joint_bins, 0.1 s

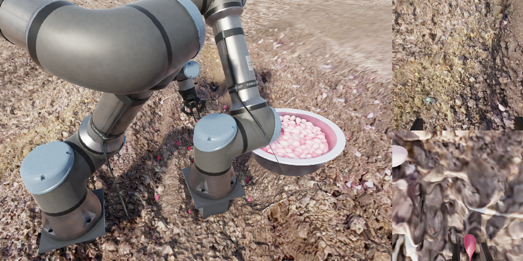R joints -83 -127 -109 -52 80 14, 500 -326 13, -30 -21 -93, -6 -97 24, 23. L joints -45 -53 -111 -86 70 41, 372 265 532, 47 -1 -88, 0 -100 1, 88. Camera -505 9 753, 75 -25 -61, -31 -95 0

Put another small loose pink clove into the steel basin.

128 128 128 128 128 128 65 128 128 128 128 128 128 255
